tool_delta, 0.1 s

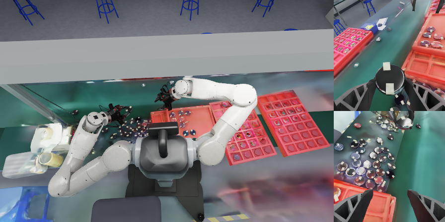R -57 968 547, -66 75 -4, -34 -25 91, 51. L -258 979 514, 57 59 58, 56 24 -79, 38. Camera 1253, 0 89 46, 100 0 0

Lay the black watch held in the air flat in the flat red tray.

R545532508496498496501 L553502511493504513462
